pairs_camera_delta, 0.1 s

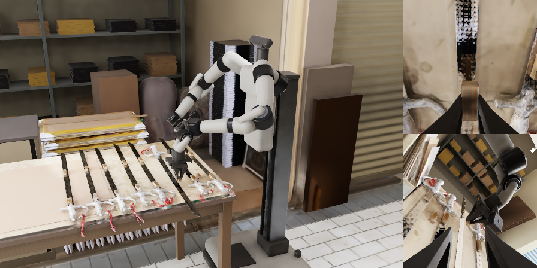R -65 -5 1959, 34 32 -88, -61 -64 -47, 34. L -98 190 1735, -1 93 36, 93 -12 34, 15. Camera 819, 0 -94 -34

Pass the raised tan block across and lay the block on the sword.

R: position x=+0 y=+0 z=+0 grip=+1 | L: position x=+0 y=+6 z=+2 rotation rx=-0.8 ry=+0.4 rz=+0.1 grip=-15
